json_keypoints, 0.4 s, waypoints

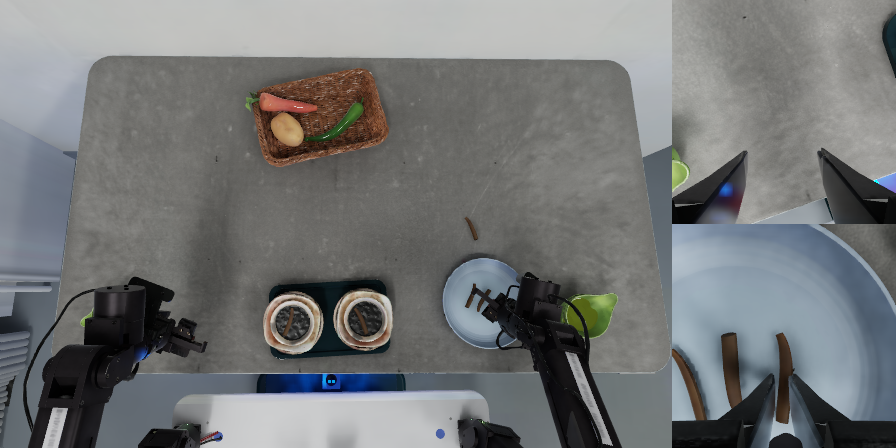R 254 -371 19, 13 -10 -99, -64 -77 0, 9. L 251 280 144, 16 -7 -98, -35 -94 0, 44. Camera 303 -6 853, 18 -1 -98, -1 -100 1
{"right": {"points": [238.0, -358.4, 136.9, 262.7, -359.8, 18.6, 244.4, -382.0, 18.5]}, "left": {"points": [230.8, 287.4, 262.4, 239.3, 249.4, 144.4, 261.9, 309.7, 144.2]}}

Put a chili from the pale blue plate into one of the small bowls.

{"right": {"points": [227.4, -255.9, 217.9, 250.5, -249.5, 99.8, 243.9, -272.0, 99.6]}, "left": {"points": [230.9, 287.2, 262.6, 239.4, 249.3, 144.5, 262.1, 309.8, 144.4]}}
